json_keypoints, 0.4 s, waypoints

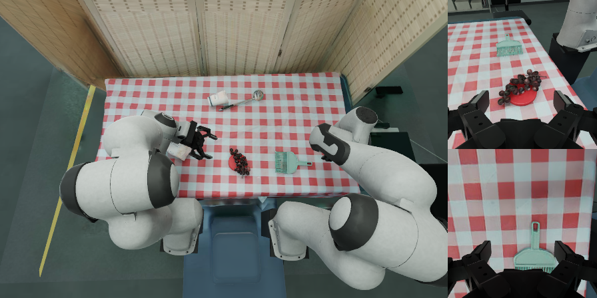R 335 -387 150, 0 0 -100, -100 2 0, 85. L 313 113 163, -16 -83 -53, -98 19 0, 85. Camera -13 50 1110, 32 1 -95, 4 -100 0
{"right": {"points": [334.8, -387.4, 270.4, 387.0, -388.0, 150.3, 282.2, -386.0, 150.5]}, "left": {"points": [332.4, 213.1, 227.1, 261.7, 123.5, 163.0, 364.4, 103.4, 163.2]}}

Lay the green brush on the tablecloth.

{"right": {"points": [333.9, -386.9, 271.4, 386.5, -387.3, 151.4, 281.5, -385.5, 151.4]}, "left": {"points": [332.3, 213.2, 227.1, 261.6, 123.5, 163.0, 364.6, 103.5, 163.3]}}
